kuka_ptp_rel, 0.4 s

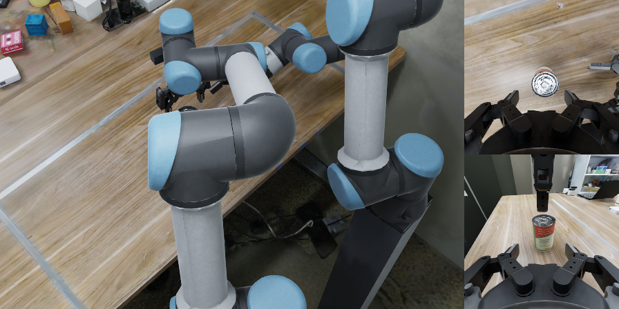R joints -207 -69 126 -121 -28 -119, 519 -116 100, 22 88 -42, 97 -24 0, 85. L joints -218 -70 98 -117 -90 -24, 546 -8 150, -1 0 -100, -24 -97 0, 85. Camera -192 584 1267, 40 -41 -82, -72 -70 0

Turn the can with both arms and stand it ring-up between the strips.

R: GRIP(85.0)
L: GRIP(84.8)
